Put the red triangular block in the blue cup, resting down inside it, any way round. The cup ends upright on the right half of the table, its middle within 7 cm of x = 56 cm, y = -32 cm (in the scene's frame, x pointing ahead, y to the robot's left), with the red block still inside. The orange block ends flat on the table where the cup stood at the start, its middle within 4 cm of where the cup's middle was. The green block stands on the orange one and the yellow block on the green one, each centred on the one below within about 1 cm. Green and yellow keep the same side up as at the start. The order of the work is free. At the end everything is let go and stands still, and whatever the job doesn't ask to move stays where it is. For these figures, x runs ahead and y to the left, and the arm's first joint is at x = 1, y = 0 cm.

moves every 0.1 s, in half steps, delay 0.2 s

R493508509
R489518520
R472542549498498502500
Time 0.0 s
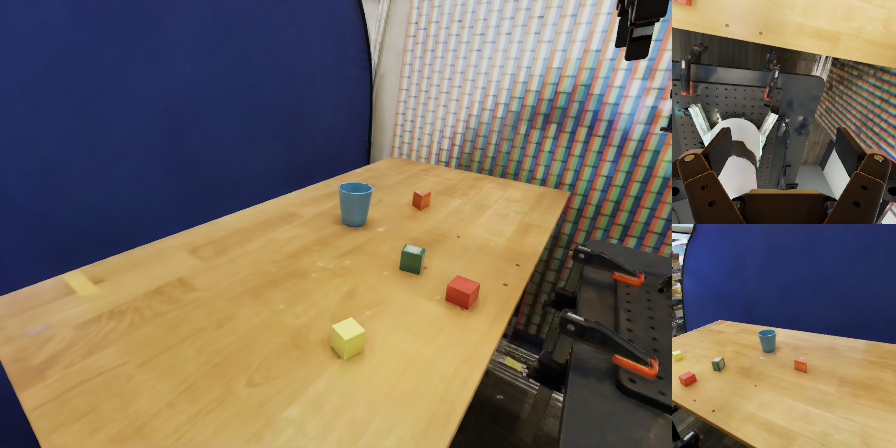C525 R600500378525596510544480587088e677426298

R458564576498496502500
R447586606497490505500
R440602624493484505500
R437608630489480506500
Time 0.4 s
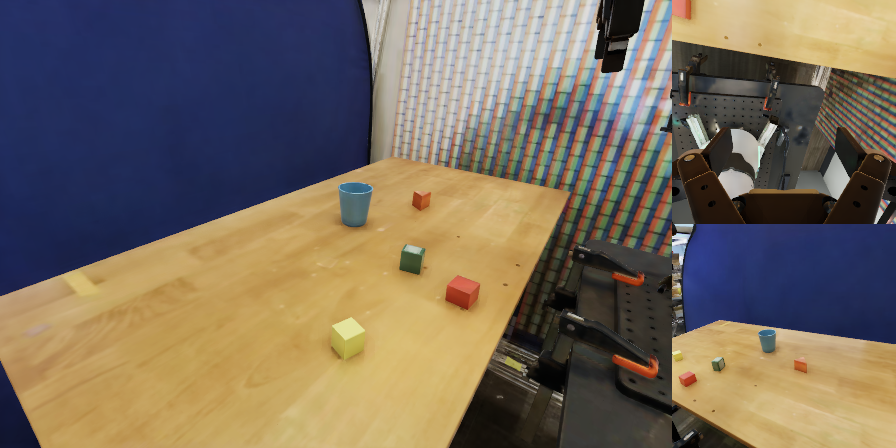C525 R595506383522597511544480588088e673422302

R433610635489478506500
R430606639489476506500
R427604644491474508500
R427606646491474508500
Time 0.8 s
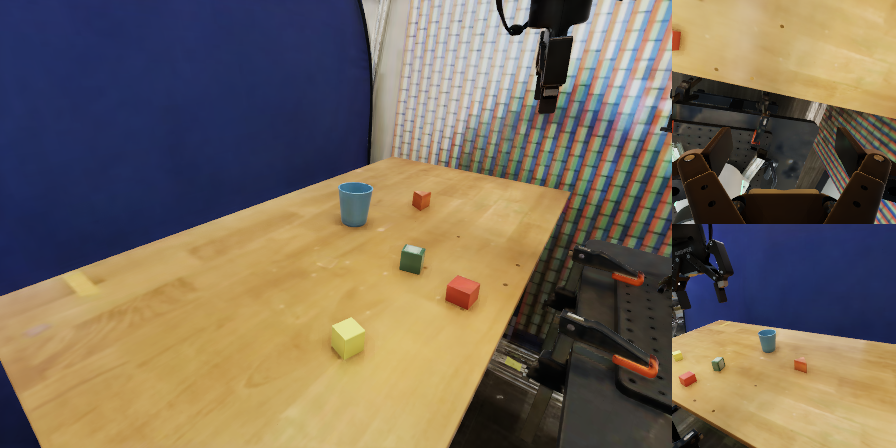C525 R586521399515598509536486592088e657412317

R425608644491474508500
R420610641489474510500
R418612641489474510500
R416612640489474510500
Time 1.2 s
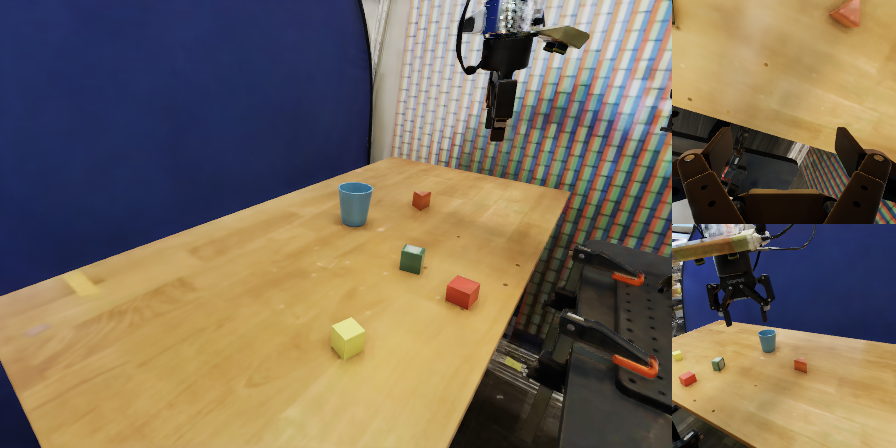C525 R575538420508600506524492597088e635410340

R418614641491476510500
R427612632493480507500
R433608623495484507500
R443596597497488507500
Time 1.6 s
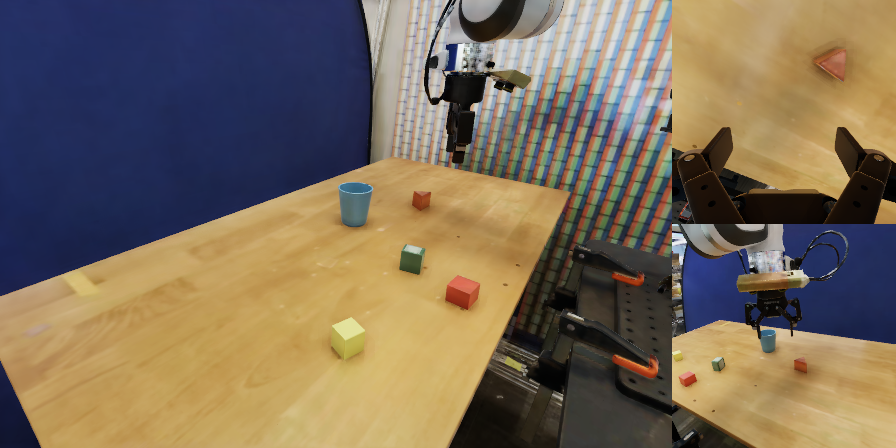C525 R566552436503600502514498599088e618416356

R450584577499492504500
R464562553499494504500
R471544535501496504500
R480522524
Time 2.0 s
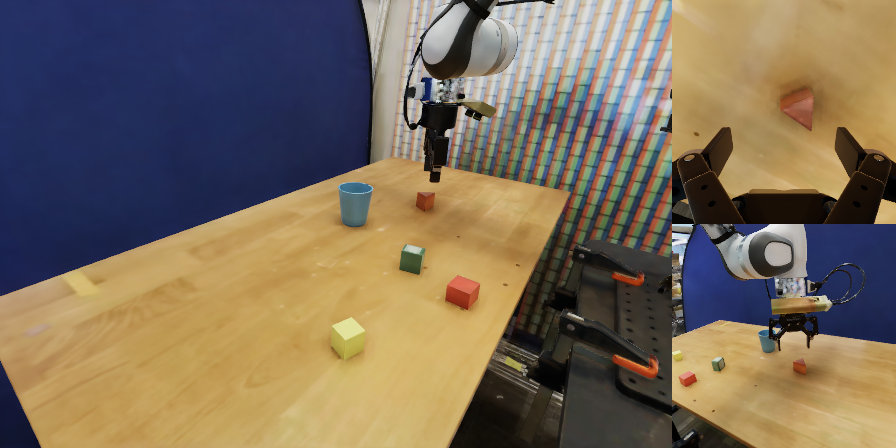C525 R560566448502600500509500600088e606427369

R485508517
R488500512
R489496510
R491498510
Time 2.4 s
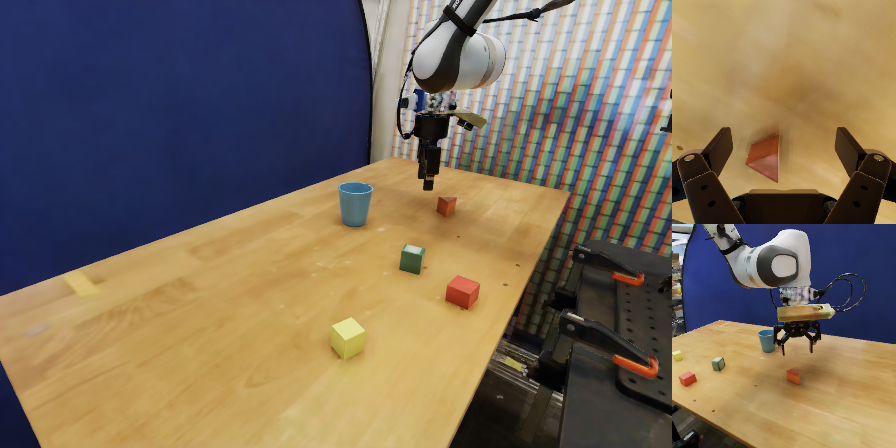C525 R558571451502600500508500600088e603431373

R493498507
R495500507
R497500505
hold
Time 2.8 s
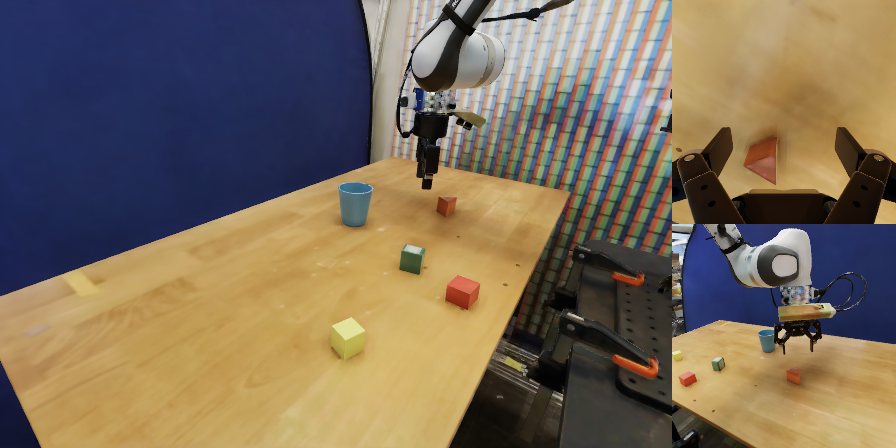C525 R557570451501600500508500600088e603431373

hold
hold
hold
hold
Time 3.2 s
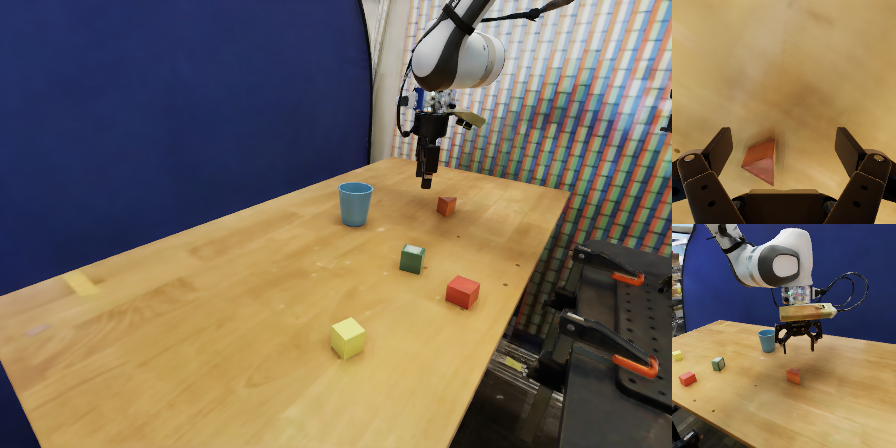C525 R557570452500600500507500600088e603431373

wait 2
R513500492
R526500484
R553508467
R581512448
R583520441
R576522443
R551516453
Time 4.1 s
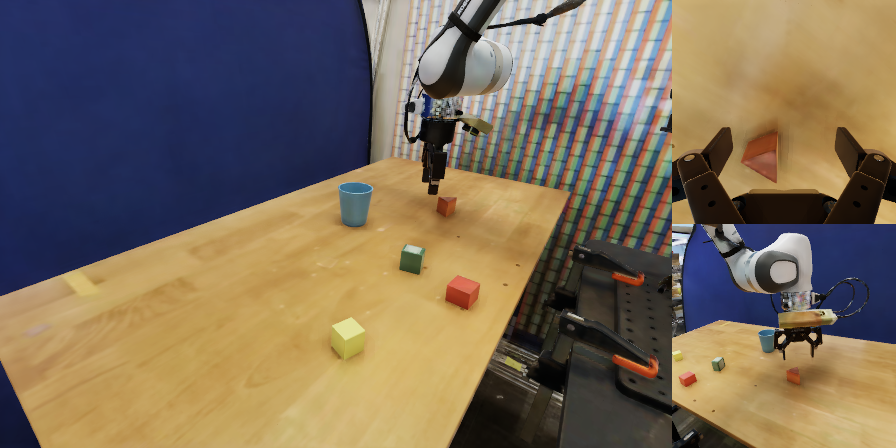C525 R563574450501600500507500600088e604431374

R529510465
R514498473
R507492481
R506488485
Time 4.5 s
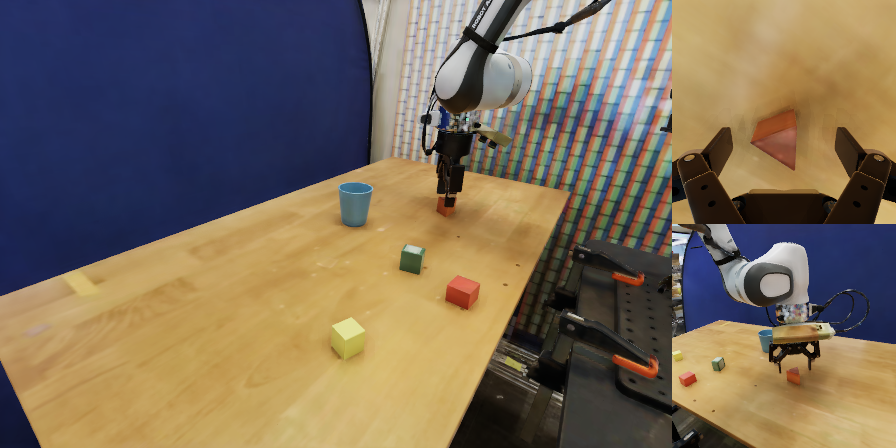C525 R570579445501600500508500600088e606430374

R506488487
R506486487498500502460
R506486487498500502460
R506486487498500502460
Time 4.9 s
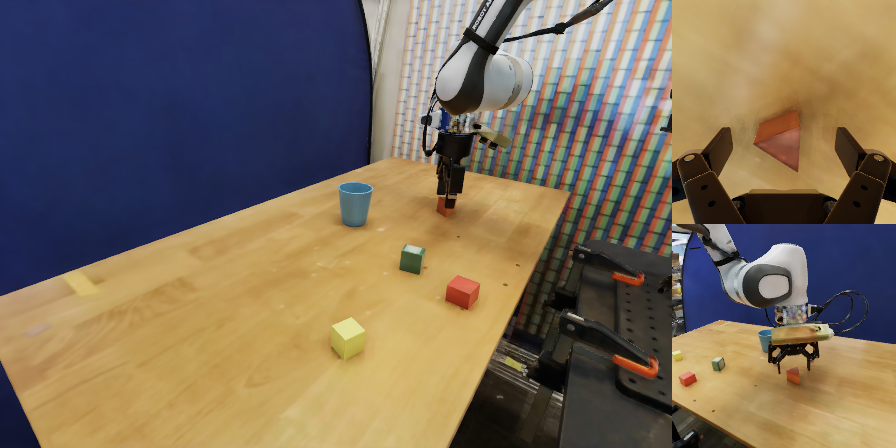C525 R570579445501600500508500600086e606430374

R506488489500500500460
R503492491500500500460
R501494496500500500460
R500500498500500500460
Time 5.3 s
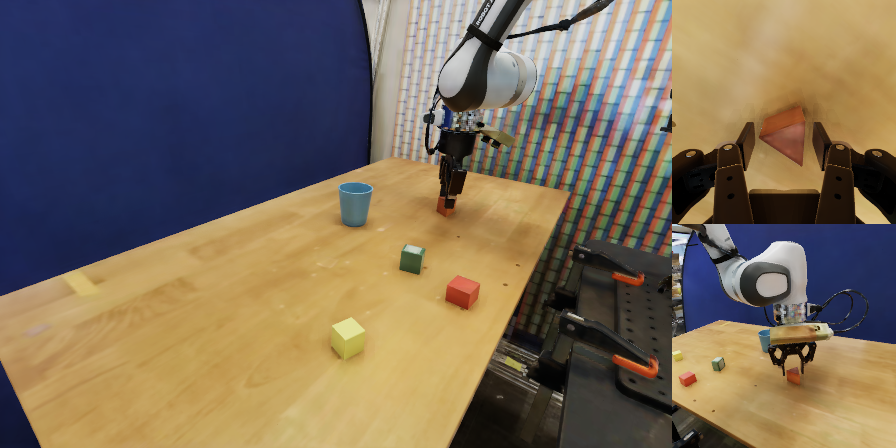C525 R571578443500600500508500600048e607429373

R500502500500500500463
R500504502500500500463
R499502504500500500463
R499490504
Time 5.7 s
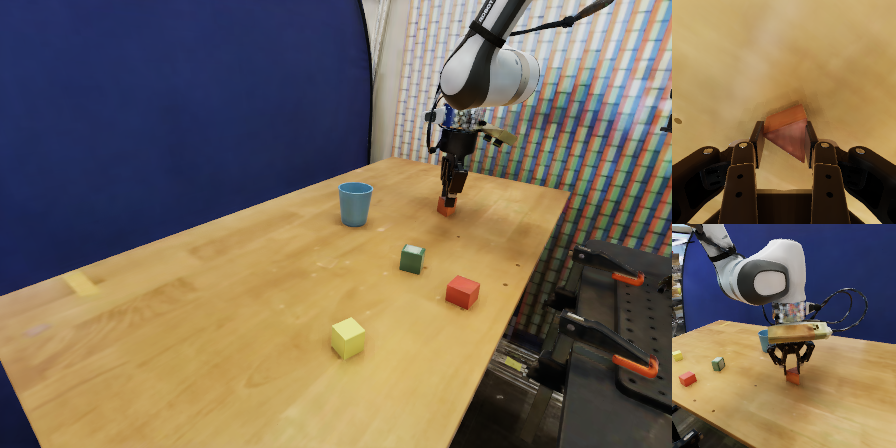C525 R571577443500600500508500600037e608428372

R499476504
R488454500
R477436496500502498490
R442420481498516498490
R412410470497528496490
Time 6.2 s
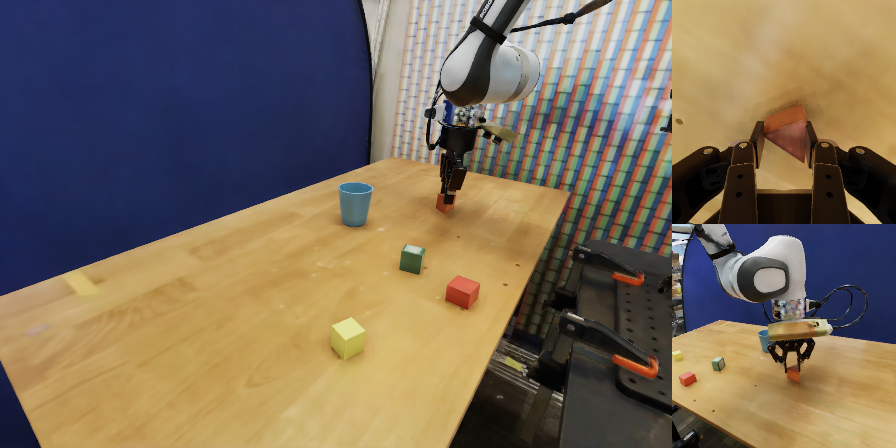C525 R570575443499600501507499600037e608427371

R380410463497542494490
R364414462497550494490
R358426463499554492490
R361436469499556492490
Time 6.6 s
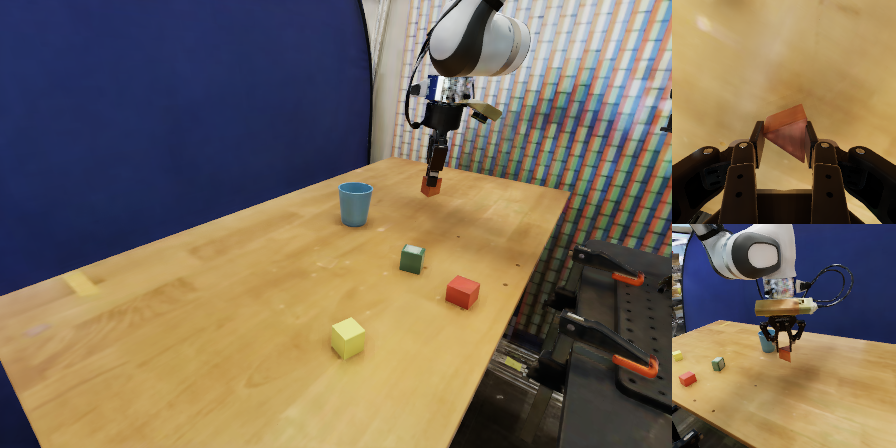C525 R555562439496600500520501598037e609423364

R370450475498556490490
R377462480498554490490
R391484490500544488490
R400504496500536488490
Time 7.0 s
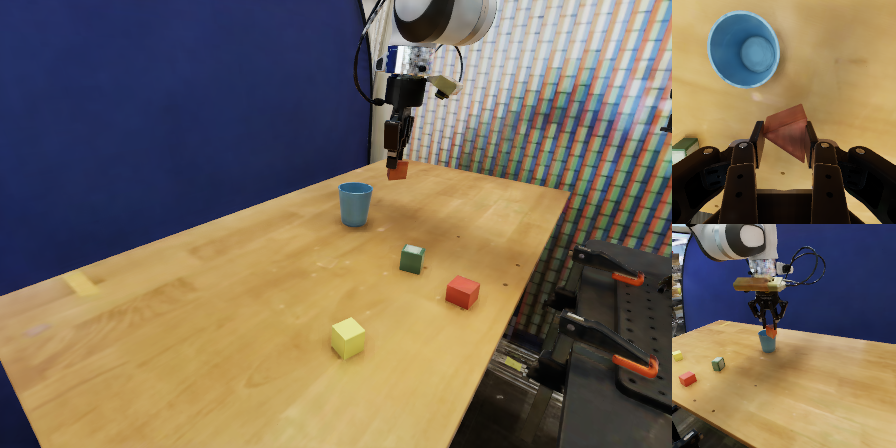C525 R532551430495600499545503589037e605422359

R424530505502524488490
R443546510502516488490
R468550514502510488490
R485546517500508490490
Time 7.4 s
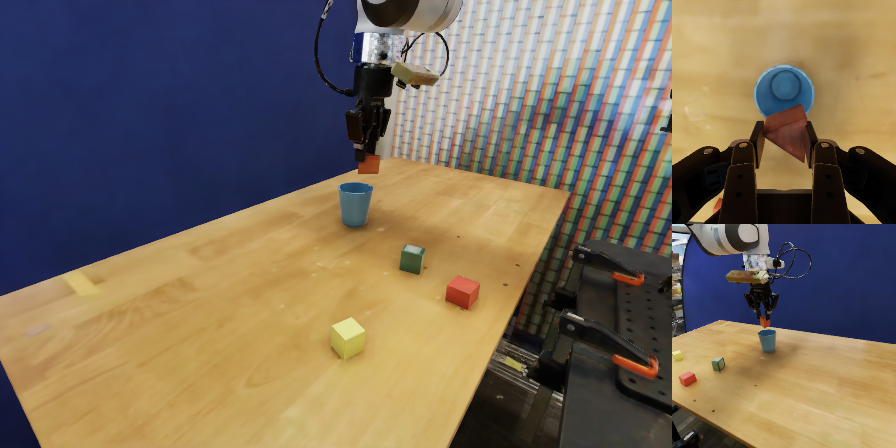C525 R517549426495600499558503582037e599425358

R493532517503506491490
R495520517503506491490
R496512515503506493490
R496510515503506493490
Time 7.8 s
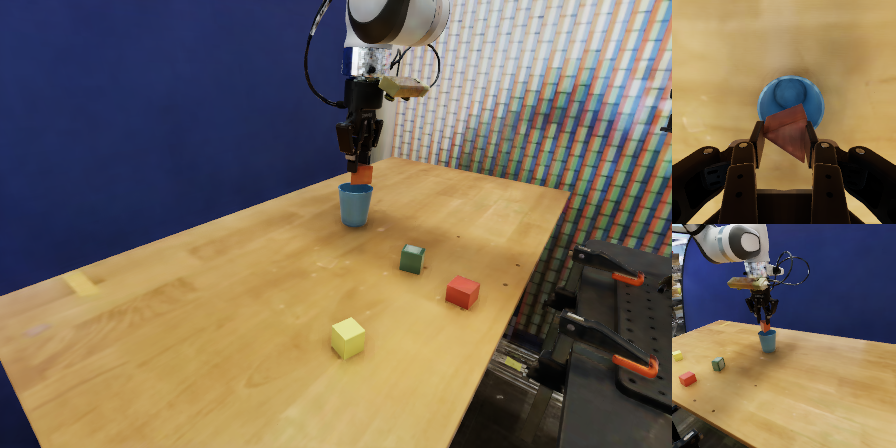C525 R515554426497600499559503581037e595429360

R498510514503506493490
R498512514503504493490
R498512512503504493490
R499510508501502494490
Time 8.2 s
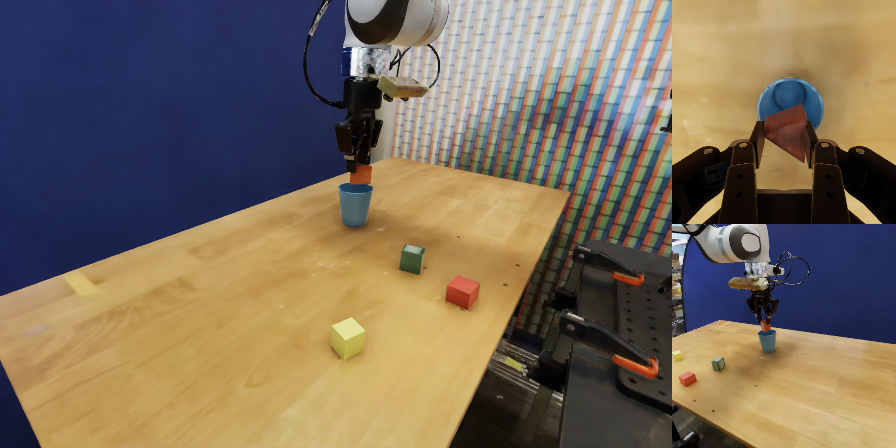C525 R515554427497600499561502580037e595429360

R500506502
hold
hold
R502496498
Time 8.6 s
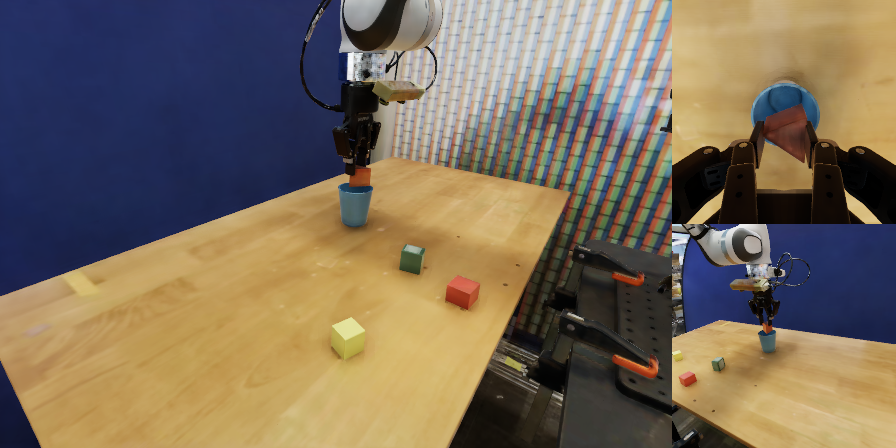C525 R514555428500600500561500579037e593431361

R502496498
R502496498
R502498498
R502498498
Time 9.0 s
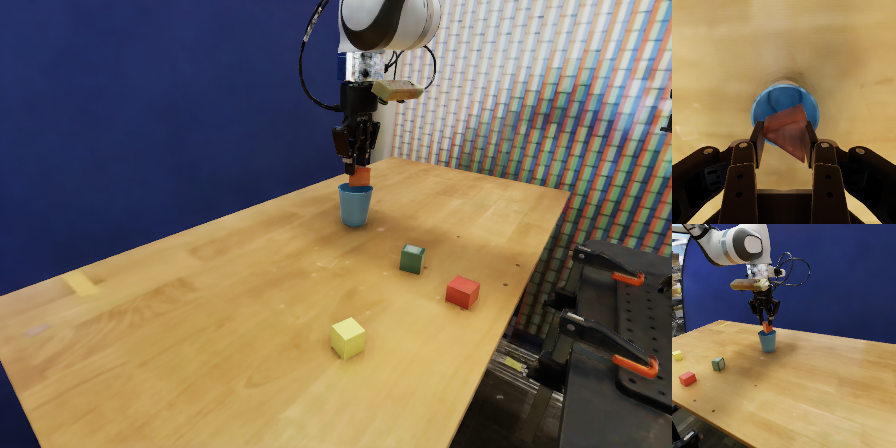C525 R514555429500600500561500579037e593431361

R502498498
R502498498
R498510502
R493522505503500504490
R493538505
R493552507
R491556508
R491554506
R488542504
R488530504
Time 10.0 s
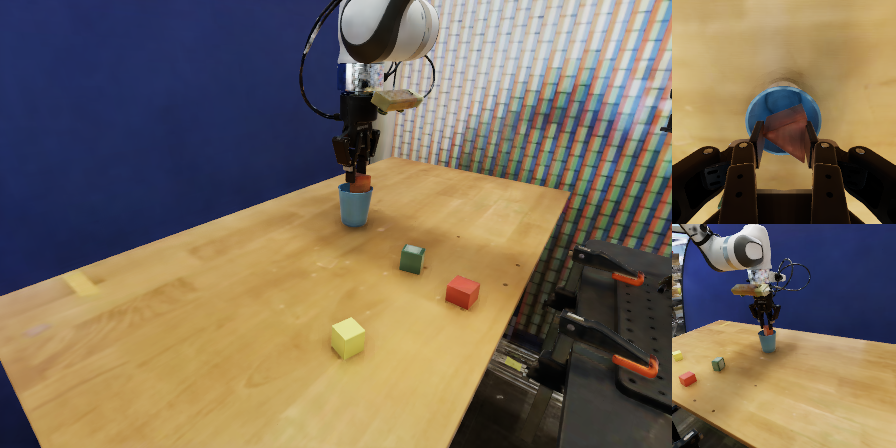C525 R515561429501600500561499579037e591433362

R490516500499500504490
R493506497
R493504497499500504514
R493504497
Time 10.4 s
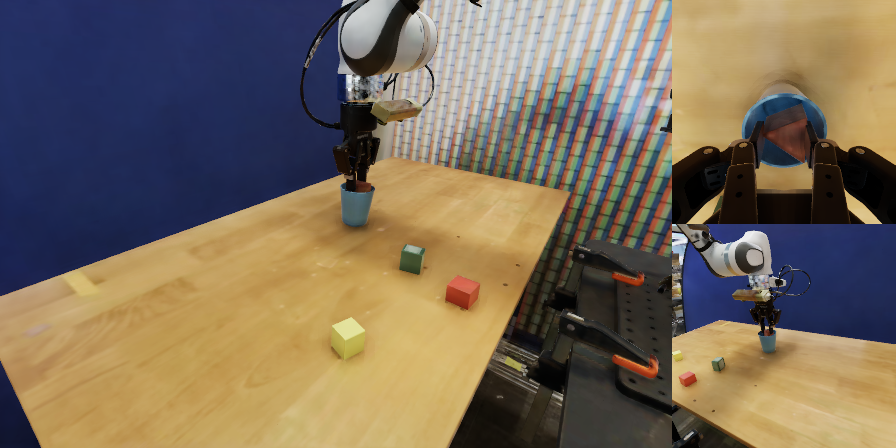C525 R515564429502600501561498579037e590435363

R493502497
R493502497499500504496
R497492492498500502488
R500480490496500501491
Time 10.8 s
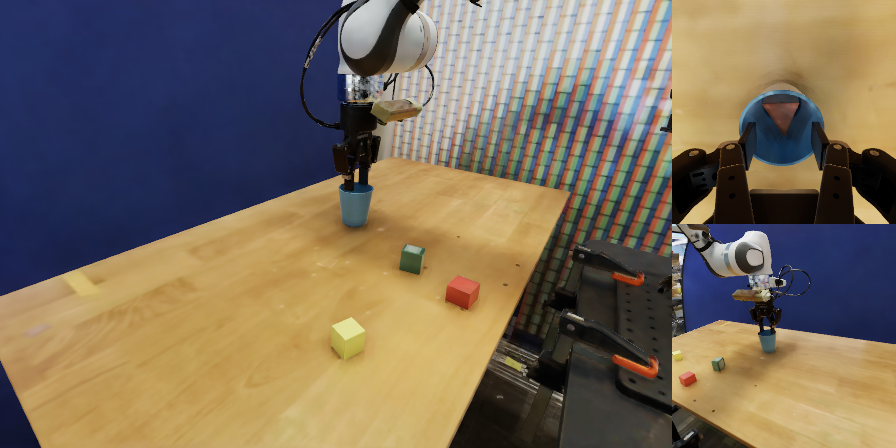C525 R515564429502600501561498579050e590435363

R501474492
R503468491
R499474496498500502540
R496484499499500504540
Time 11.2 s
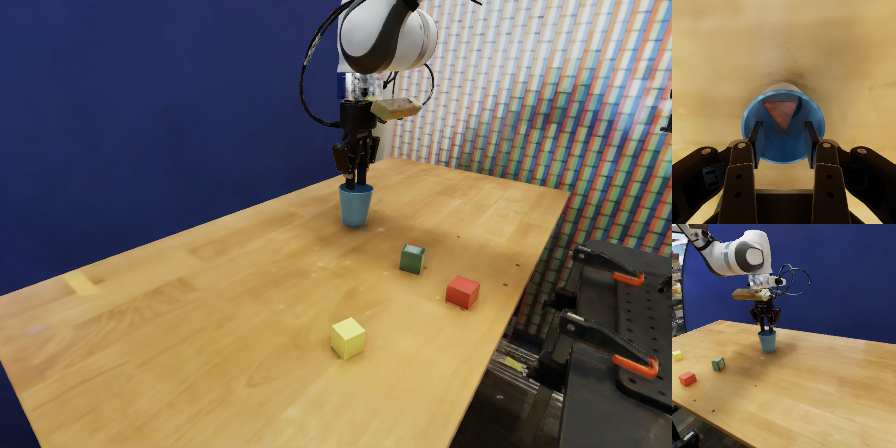C525 R515562429502600500561499579039e590434362

R498492498498500502540
R500496498498500502536
R500498498498500502526
R500498498498500502516
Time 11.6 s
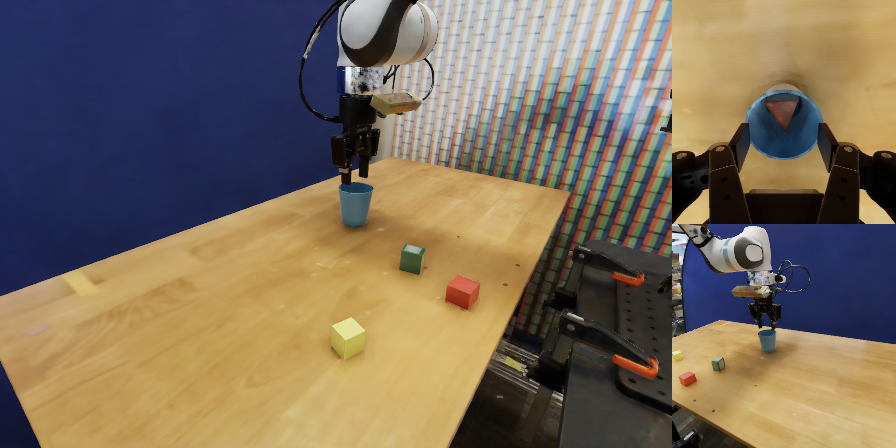C525 R514561429501600501561499579066e591433362

R500498498498500502507
hold
R499498496
R499498496
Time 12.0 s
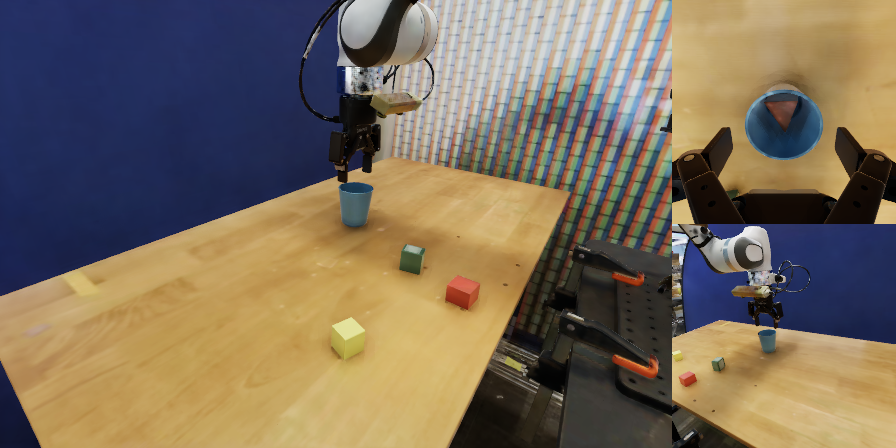C525 R514561429501600500561499579088e591433362

R499496496
R500496498
hold
hold
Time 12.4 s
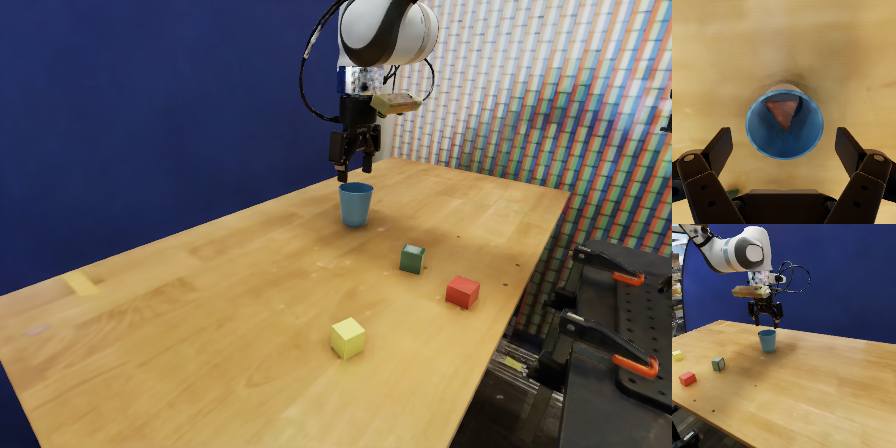C525 R514561429500600500561500579088e591433362

hold
hold
R504502497
R498522502502500502500
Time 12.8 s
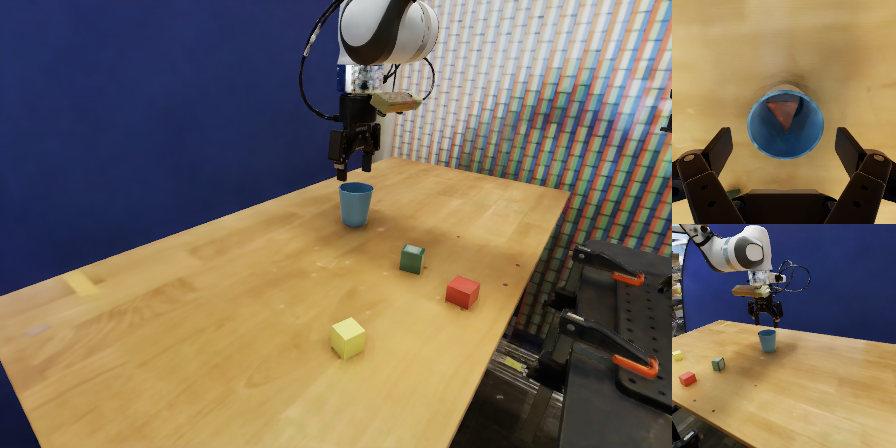C525 R514560429500600500562500579088e591433362

R491540508505500503500
R491560510
R491578510
R491574510
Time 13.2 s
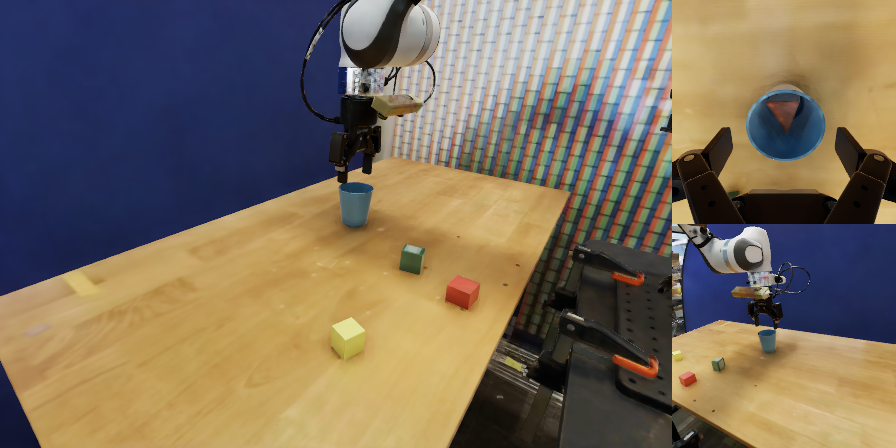C525 R514562428499600501561500579088e591434363

R491564510
R489542510500500498460
R489524510497500496460
R486512513498500498460
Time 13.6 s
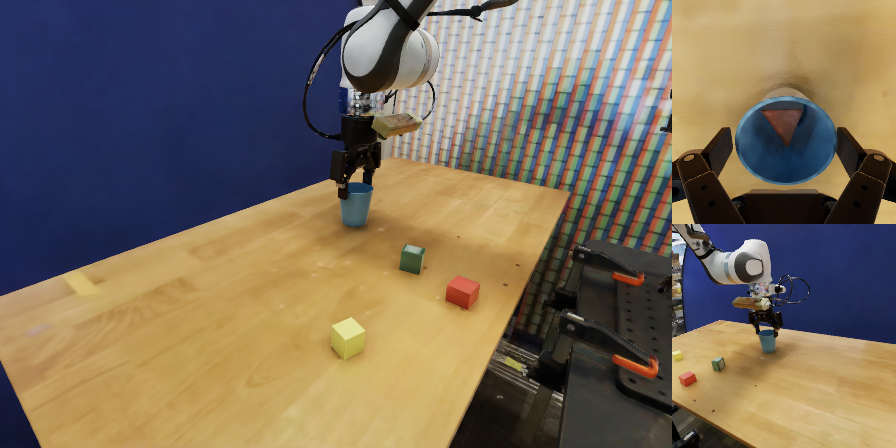C525 R515571428499600501562500579086e588437364

R486510513498500498460
R495494505498498498460
R502478500497498496460
R509462505
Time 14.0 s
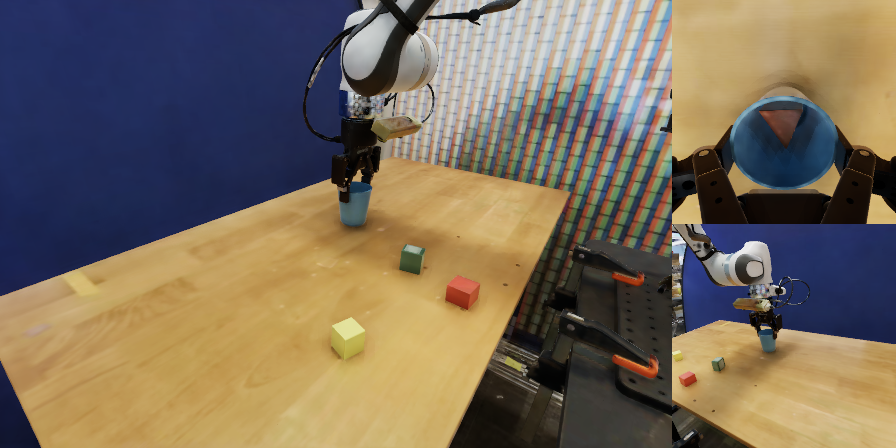C525 R515571428499600501562500579076e588437365

R518448511497500496490
R551446538500506498490
R583450559499512496490
R619466581499522496490
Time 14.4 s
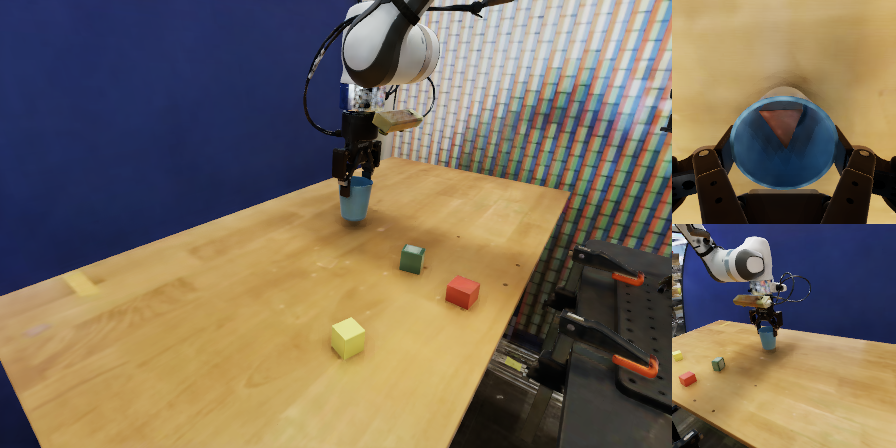C525 R516566430498600500562501579076e591435365

R639478594499528496490
R646490597497534496490
R644496598497536496490
R638500597498536498490
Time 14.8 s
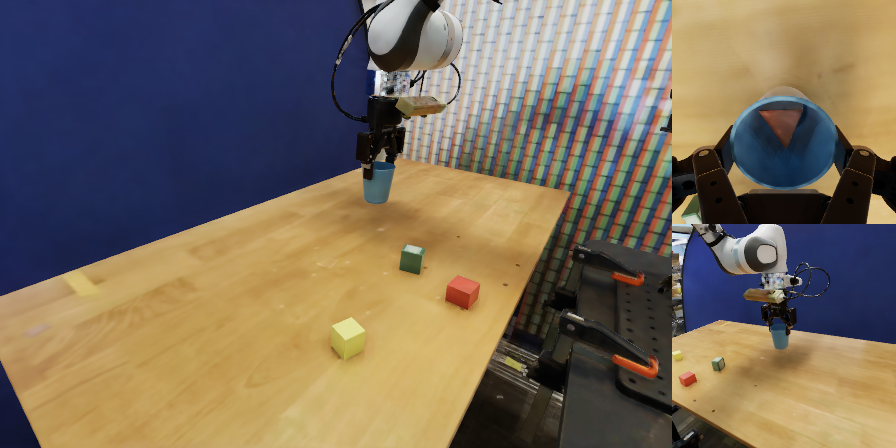C525 R534562444499600501572500570076e597432368

R634502595498536498490
R632502596500536498490
R628504598500538498490
R619510594500534498490
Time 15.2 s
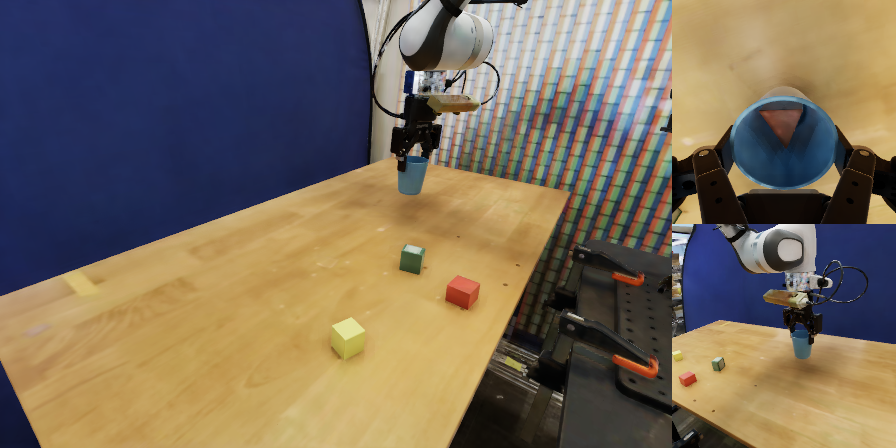C525 R554562458499600500583501556076e603431372

R608516589497530496490
R589526582497520496490
R572532577497514496490
R547542561497506496490
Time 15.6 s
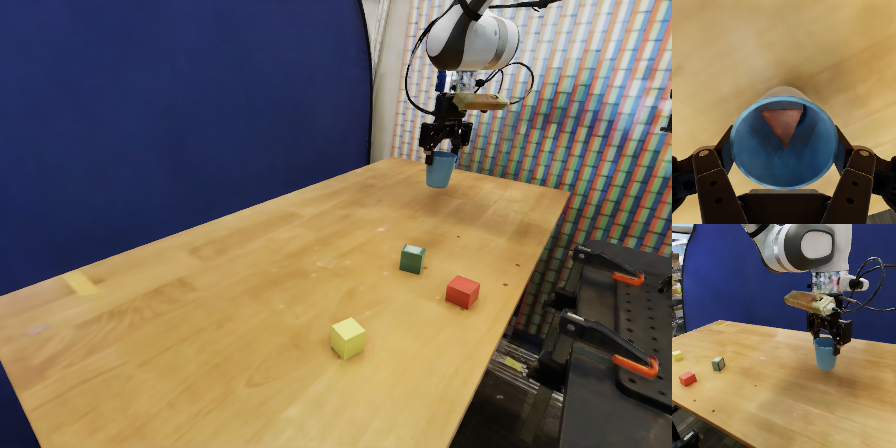C525 R574562470498600501591501541076e608431377

R531550550
R512548535
R498542527
R492530524
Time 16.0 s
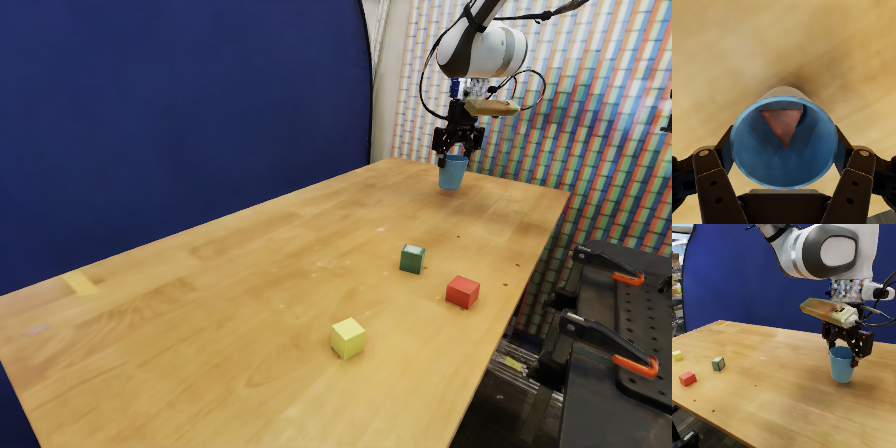C525 R583566477499600500593501536076e609435382

R490518524
R489512522
R491508522
R491508520
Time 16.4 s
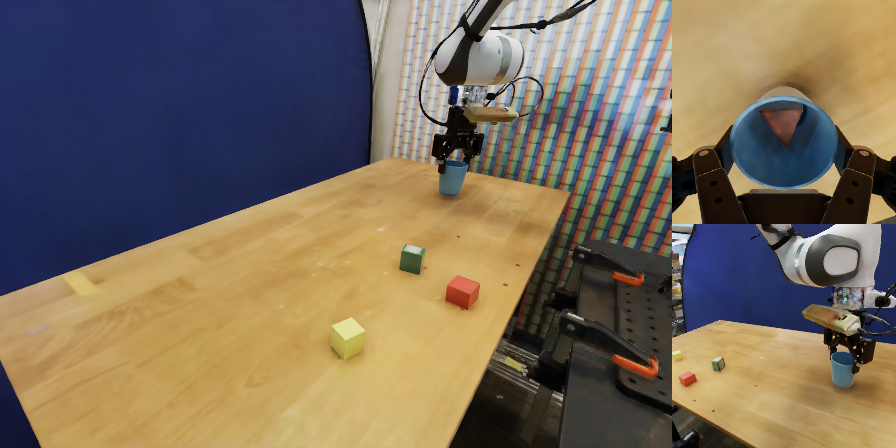C525 R584570478499600499593501536076e608437384

R493510519
R494510515
R496510511
R499506506
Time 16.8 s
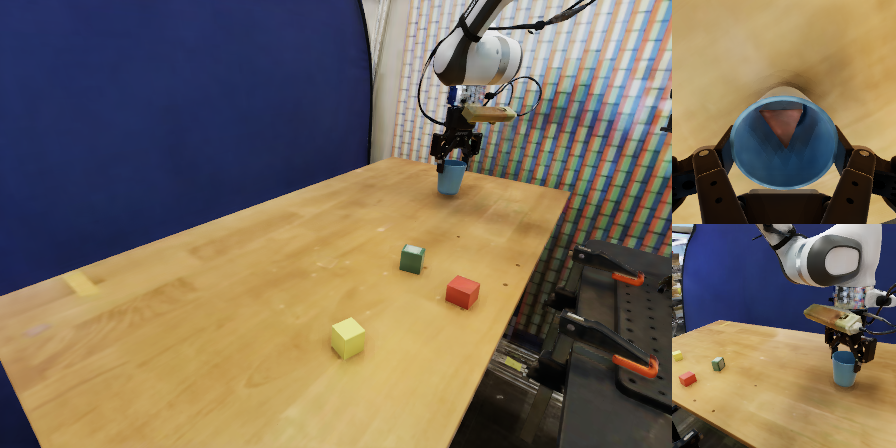C525 R583570479499600500593501537076e608438384

hold
hold
R503496495
R503496495
